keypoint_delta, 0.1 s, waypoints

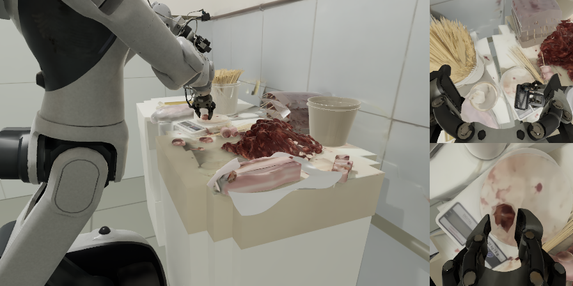R -47 298 1169, 3 84 55, 100 0 -6, 38. L -22 25 1262, 80 59 10, 11 2 -99, 121. Camera 355, 0 34 94, 100 0 0

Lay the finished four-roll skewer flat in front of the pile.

R501476493494501500503500500
